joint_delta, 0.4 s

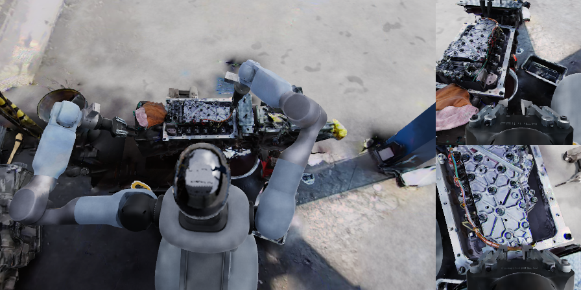R joints 57 73 -106 67 72 -33 -54, 601 -72 701, 4 20 -98, 98 -19 0, 24. L joints 96 -6 -74 -95 -41 14 84, 385 351 773, 16 -69 -71, -97 -23 0, 23. Camera -182 -42 1813, 46 2 -89, 7 -100 1

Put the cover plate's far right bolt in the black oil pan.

R485506498498504503515476 L500500500500500500500501
